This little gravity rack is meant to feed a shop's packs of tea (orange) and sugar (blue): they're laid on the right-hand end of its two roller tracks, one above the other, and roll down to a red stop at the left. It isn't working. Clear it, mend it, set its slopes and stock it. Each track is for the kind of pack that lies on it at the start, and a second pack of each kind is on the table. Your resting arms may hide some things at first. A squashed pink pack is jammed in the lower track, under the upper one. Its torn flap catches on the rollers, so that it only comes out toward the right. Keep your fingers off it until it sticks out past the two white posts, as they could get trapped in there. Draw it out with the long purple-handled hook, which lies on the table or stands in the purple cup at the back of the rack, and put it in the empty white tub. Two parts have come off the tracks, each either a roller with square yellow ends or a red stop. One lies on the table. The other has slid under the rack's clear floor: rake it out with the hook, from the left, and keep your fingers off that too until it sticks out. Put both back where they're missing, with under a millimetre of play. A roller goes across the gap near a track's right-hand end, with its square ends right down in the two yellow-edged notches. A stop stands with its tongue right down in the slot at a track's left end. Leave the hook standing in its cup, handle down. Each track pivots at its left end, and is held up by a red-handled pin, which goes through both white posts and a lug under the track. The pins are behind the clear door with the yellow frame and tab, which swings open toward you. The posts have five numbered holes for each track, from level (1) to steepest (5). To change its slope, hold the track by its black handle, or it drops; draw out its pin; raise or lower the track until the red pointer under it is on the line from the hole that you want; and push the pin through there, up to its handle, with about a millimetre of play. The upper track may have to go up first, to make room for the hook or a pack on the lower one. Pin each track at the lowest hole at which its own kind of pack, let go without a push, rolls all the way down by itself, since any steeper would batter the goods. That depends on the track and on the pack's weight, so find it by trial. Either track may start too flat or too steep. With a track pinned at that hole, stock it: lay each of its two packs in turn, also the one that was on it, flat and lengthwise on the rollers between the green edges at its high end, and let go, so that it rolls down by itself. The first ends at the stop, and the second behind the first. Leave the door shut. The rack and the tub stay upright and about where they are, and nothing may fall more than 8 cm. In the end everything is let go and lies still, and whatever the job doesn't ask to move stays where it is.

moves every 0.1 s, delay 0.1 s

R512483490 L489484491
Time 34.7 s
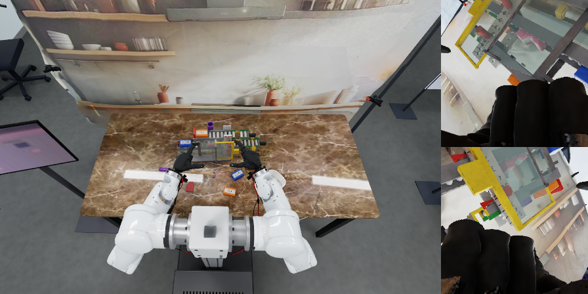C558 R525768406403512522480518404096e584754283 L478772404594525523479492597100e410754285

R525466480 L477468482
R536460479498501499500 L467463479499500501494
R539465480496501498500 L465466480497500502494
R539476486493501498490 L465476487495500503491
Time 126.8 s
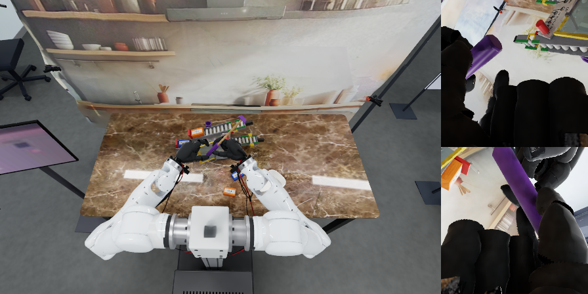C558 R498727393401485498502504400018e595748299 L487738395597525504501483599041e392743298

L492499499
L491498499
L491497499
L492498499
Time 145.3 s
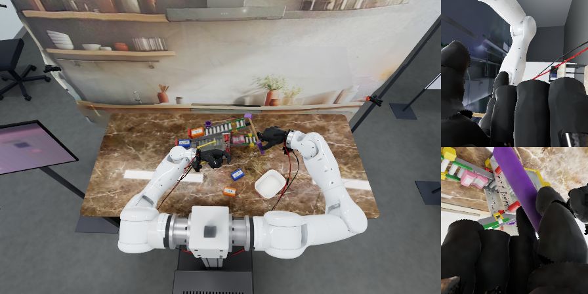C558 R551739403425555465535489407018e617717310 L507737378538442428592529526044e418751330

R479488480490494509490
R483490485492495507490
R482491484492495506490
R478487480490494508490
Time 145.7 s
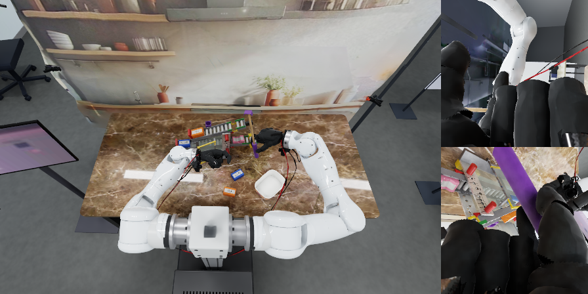C558 R544734396422541453543482412018e616718311 L507737378538442428592529526044e418751330

R481490483492495507490
R481490484492495507490
R477488480489494509490
R480490484492495507490
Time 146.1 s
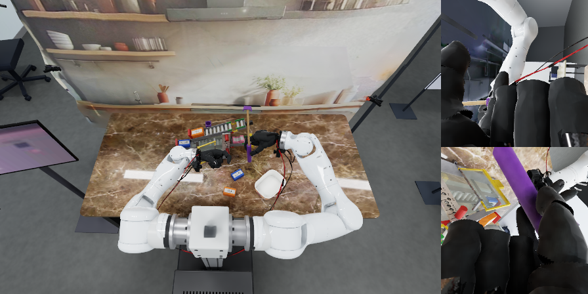C558 R535729389422524443553477418018e615720313 L507737378538442428592529526044e418751330

R480491484492495507490
R476487481489494509490
R480491484491495507490
R480491486492495506490
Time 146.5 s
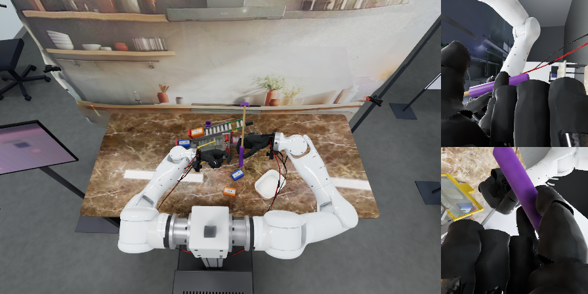C558 R526725383424508436560474425018e613723315 L507737378538442428592529526044e418751330

R479491486491495507490
R480491486492495507490
R488495491495496504490
R490497493496497504490
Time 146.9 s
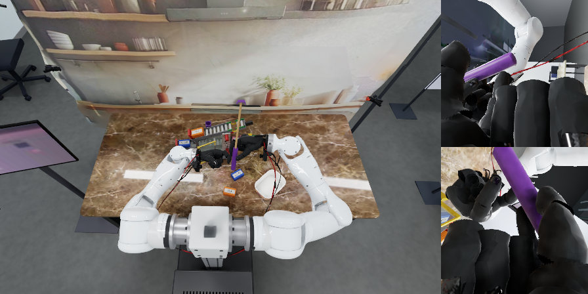C558 R519722379428495431567472431018e610726317 L507737378538442428592529526044e418751330

R489495494495498504490
R490496494495498503490
R491497494496497503490
R493497495497498503490
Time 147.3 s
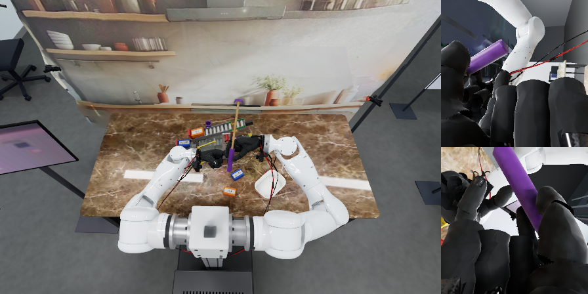C558 R515720377430488430570472435018e608728318 L507737378538442428592529526044e418751330

R494497496497498503490
R494497496497498503490
R493498496497498502490
R495499497
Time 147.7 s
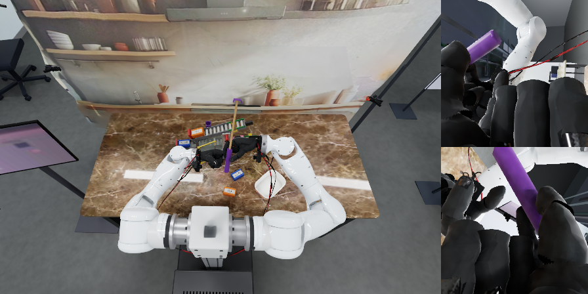C558 R513719376432483429573472437018e607729319 L507737378538442428592529526044e418751330

R498499497
R499499498
hold
hold
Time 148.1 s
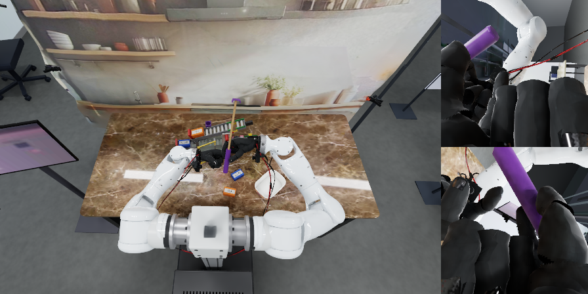C558 R512719376432483428573472438018e606730320 L507737378538442428592529526044e418751330

hold
L503496494
L506492488
L506490483
L506491483
L506491483
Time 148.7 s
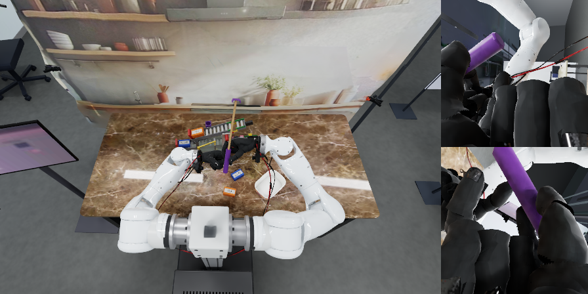C558 R512719376433482428573472438018e606730320 L509733374538442428592529526044e417752327

L506491483500500499500
L503496489500500499460
L500500495500501500460
L499501499500501501486
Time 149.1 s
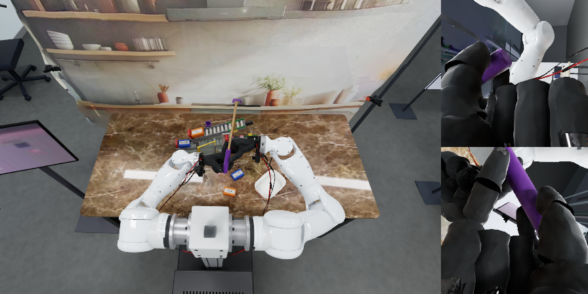C558 R512719376433482428573472438018e606730320 L511730369538442428593527526018e416752324

L499501499500500501486
L500501499500500500486
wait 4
R500500500500500500530
R500500500500500501530
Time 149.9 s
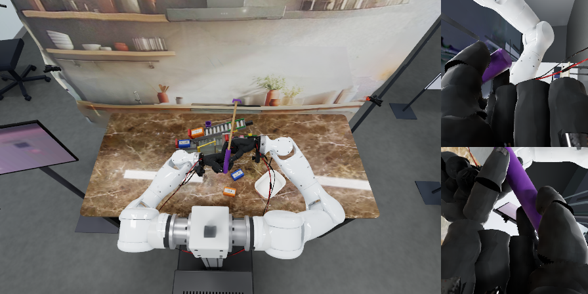C558 R512719376433482428573472438021e606730320 L511730369538442428593527526018e416752324

R500500500500500501520
hold
hold
hold
